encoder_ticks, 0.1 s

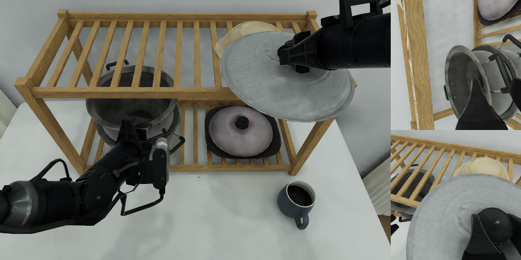R joints 20 74 -72 -1 41 4, 360 -176 487, 73 27 -62, 32 -95 -4, 36. L joints -43 92 -34 -46 -36 114, 339 89 286, 84 -29 -45, -45 5 -89, 41. Camera 7 -1 742, 61 -3 -79, -3 -100 1
2272,2885,1234,2031,2510,2090,36,1554,3093,1660,1528,1644,3347,41

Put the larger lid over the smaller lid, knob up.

2290,2797,1333,2035,2497,2104,0,1554,3093,1660,1528,1644,3347,42
